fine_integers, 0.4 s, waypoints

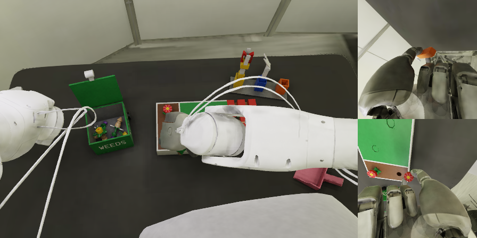R 435 51 99, 23 -22 -95, -59 -80 4, 22, tips -48 -76 196, -46 -107 197, -28 -73 100, -8 -77 94, 10 -85 84. L 541 477 120, 42 7 -90, -19 98 -1, 16, tips -46 80 192, -46 105 190, -28 77 99, -7 79 94, 11 86 83. Camera 174 71 766, 45 -2 -89, -4 -100 0
43466,5090,9900,28234,-9200,4439,2158,-4755,-7612,19567,-4583,-10656,19685,-2830,-7334,9966,-828,-7716,9404,1023,-8451,8391,54104,47690,11974,-2598,26891,376,1617,-4636,8024,19168,-4583,10520,19020,-2819,7666,9920,-748,7919,9391,1111,8550,8342

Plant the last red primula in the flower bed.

48051,8669,8591,26151,-10462,8190,18,-4793,-7532,19601,-4555,-10587,19660,-2830,-7334,9966,-828,-7716,9404,1018,-8459,8385,54109,47699,11965,-2589,26899,397,0,-4648,8005,19177,-4586,10527,19023,-2819,7667,9920,-748,7920,9391,1111,8551,8342
